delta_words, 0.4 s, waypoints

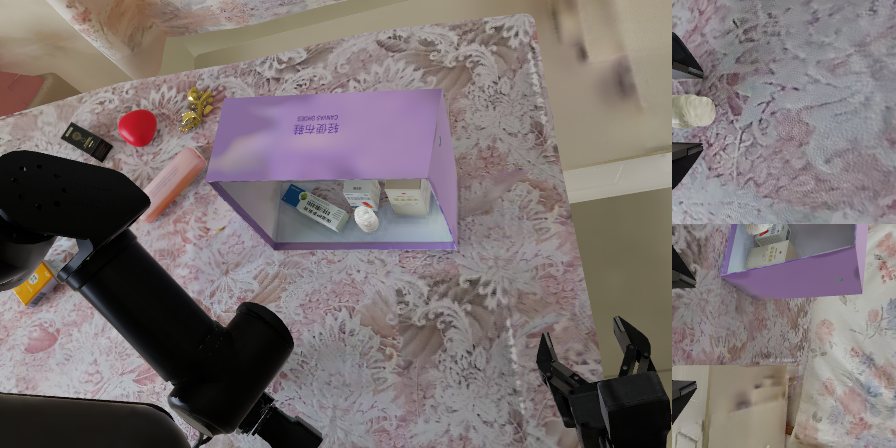R 79 720 90, -16 47 87, 98 0 18, 69. L -374 865 67, -24 95 19, -63 0 -77, 50. Camera 890, -26 91 31, 96 27 0

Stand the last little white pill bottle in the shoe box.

R right 0 open 1 L left 1 down 3 tipaway 0
